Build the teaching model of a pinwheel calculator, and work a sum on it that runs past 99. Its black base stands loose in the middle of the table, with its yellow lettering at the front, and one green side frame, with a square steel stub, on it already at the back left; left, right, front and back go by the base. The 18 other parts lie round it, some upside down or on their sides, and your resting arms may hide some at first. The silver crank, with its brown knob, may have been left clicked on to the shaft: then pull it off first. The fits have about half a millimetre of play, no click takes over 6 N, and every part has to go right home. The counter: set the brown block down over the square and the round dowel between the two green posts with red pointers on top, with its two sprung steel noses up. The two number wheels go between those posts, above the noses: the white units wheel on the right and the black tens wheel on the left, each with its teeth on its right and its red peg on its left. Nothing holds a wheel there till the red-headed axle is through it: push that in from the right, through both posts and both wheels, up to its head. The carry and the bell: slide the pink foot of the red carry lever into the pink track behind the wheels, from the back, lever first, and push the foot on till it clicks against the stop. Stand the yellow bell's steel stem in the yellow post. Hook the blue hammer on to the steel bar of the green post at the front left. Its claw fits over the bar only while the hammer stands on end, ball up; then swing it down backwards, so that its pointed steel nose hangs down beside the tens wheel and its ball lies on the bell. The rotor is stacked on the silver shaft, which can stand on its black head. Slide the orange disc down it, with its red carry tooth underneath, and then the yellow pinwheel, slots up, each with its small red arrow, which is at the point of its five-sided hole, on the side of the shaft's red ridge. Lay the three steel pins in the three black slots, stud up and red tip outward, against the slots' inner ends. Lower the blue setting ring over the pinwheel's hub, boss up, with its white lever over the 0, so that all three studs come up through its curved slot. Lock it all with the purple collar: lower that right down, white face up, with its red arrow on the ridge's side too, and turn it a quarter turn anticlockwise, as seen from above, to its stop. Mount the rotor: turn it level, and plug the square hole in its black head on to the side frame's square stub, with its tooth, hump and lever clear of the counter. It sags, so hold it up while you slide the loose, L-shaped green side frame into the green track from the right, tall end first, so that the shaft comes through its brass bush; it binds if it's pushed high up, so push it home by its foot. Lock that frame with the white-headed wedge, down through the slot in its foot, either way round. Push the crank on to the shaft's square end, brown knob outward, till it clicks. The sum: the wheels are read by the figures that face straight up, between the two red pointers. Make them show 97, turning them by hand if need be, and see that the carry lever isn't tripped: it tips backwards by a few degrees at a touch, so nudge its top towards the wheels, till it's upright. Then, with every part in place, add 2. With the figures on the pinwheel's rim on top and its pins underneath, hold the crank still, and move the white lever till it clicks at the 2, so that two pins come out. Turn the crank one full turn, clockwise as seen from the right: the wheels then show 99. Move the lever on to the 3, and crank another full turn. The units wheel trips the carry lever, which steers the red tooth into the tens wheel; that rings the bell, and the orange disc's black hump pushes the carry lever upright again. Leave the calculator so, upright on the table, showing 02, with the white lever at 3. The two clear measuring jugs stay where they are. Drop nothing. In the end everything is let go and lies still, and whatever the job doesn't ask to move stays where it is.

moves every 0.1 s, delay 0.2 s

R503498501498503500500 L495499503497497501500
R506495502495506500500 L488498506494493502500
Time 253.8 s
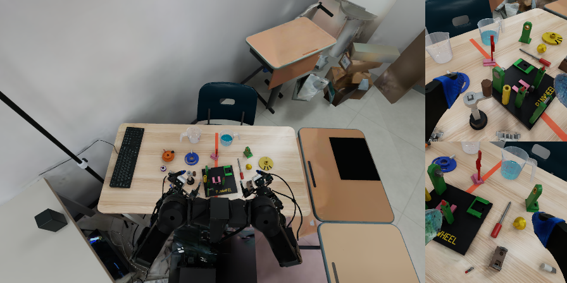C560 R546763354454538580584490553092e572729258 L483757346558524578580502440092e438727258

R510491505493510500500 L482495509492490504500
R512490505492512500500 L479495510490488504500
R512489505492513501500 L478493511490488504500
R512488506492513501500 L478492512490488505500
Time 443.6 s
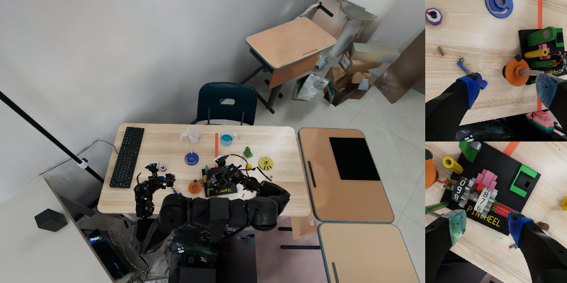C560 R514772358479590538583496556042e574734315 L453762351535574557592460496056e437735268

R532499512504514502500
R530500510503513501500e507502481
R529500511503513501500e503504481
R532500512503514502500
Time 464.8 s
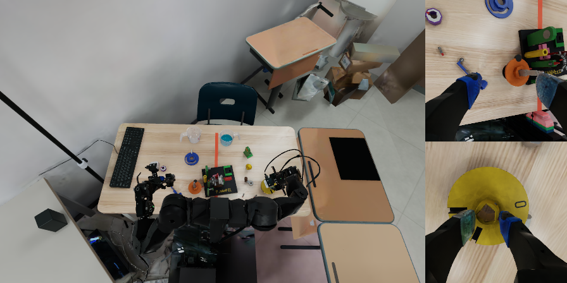C560 R581805353468595500470490595024e587723310 L453762351535574557592460496056e437735268

R494490521509506502490
R494489521508507502490
R494485527511512502490
R494487520508508502490
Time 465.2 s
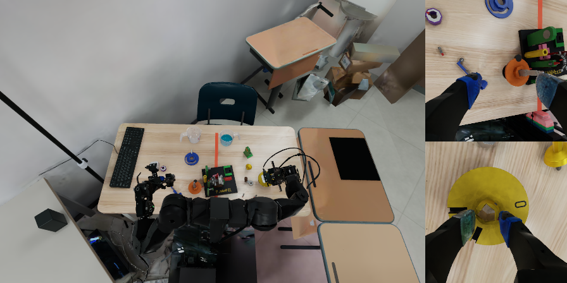C560 R578802362467593515478477595024e587724308 L453762351535574557592460496056e437735268

R495486517507508502490e505494498
R496482523509513502490e506494496
R494476526509514503490
R492473524509515505490
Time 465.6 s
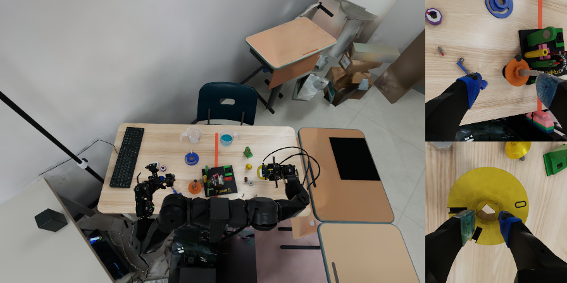C560 R577797371468589531494465594024e588724307 L453762351535574557592460496056e437735268

R494474517506516505490
R494474513504516505490
R492474508501516506490e506492494
R490474504499516507490e508489496
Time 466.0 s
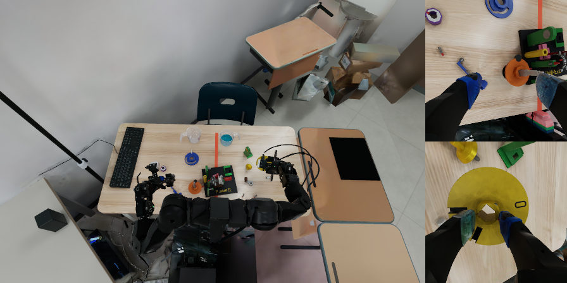C560 R575788381473583548517455588024e589724304 L453762351535574557592460496056e437735268

R489476496495514506490
R484477490493513508490
R481480480489509507490
R479482475487506506490e510483496
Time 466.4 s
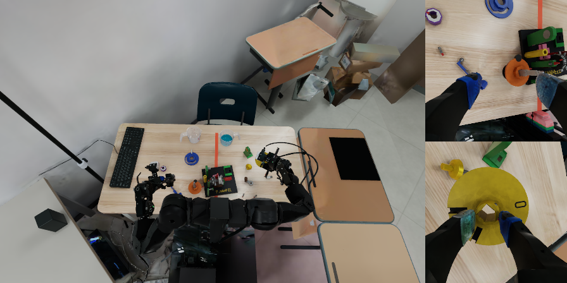C560 R571777382478583551546463581024e591721301 L453762351535574557592460496056e437735268

R485487484492503504490e509483499
R488490482492500502490
R485490473489500503490
R483488474490499503490
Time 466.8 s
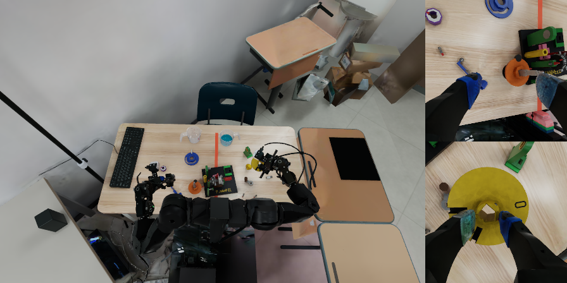C560 R564772373475588540556480581024e593717299 L453762351535574557592460496056e437735268

R482490474490497501490
R479491473490496501490
R478491474491496502490
R473495482494497501490
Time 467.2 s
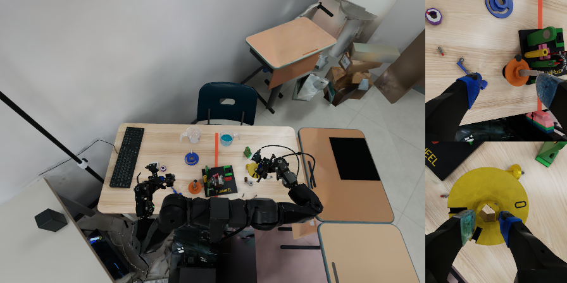C560 R558769362471592525555495583024e595714298 L453762351535574557592460496056e437735268

R468498489497498500490
R459499491498498501490
R474499494
R475500497
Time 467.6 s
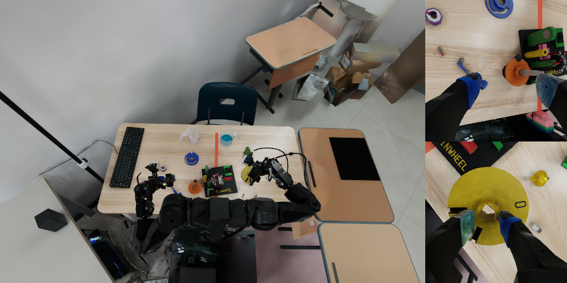C560 R547768356470594517554502584024e594716301 L453762351535574557592460496056e437735268

R471502498e490511515
R459502494500498502490e486514519
R475500496
R476500497
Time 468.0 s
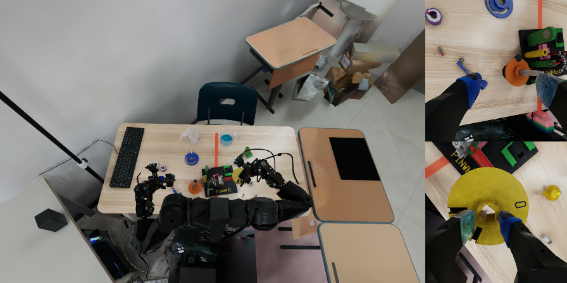C560 R535769355470594516554503584024e589722306 L453762351535574557592460496056e437735268

R470501498
R459501495
R476500496e490501516
R476501497e490499517
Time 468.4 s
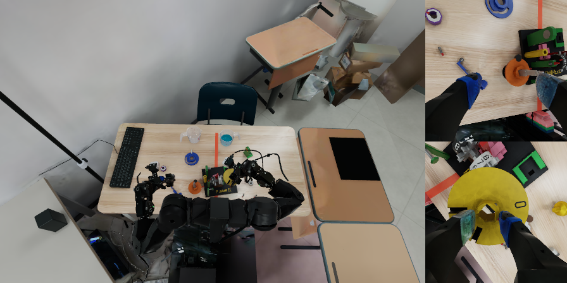C560 R524769354470594516554503584024e584727311 L453762351535574557592460496056e437735268

R471502498
R461502495
R478501497
R478502498e486497516
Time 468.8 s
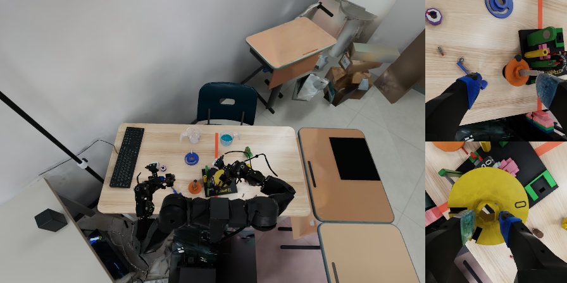C560 R514770353469594516553503584024e578729317 L453762351535574557592460496056e437735268

R472503498e479498520
R462502496
R477501498
R478502498
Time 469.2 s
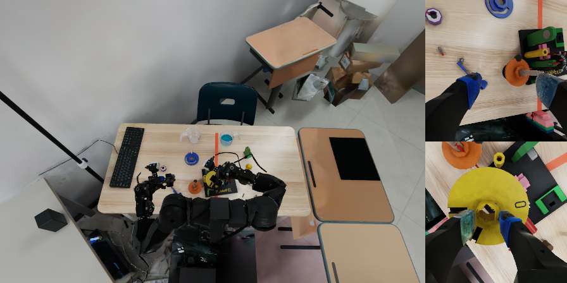C560 R501771351469594516553503585024e568730324 L453762351535574557592460496056e437735268

R472503498
R465502495
R478502498
R484503500
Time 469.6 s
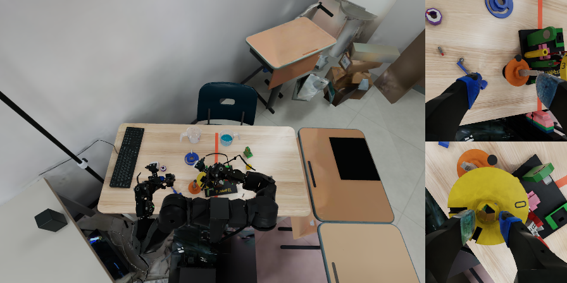C560 R489772350469594515553504585024e559732328 L453762351535574557592460496056e437735268

R484503500
R483502498
R487502499
R489502500
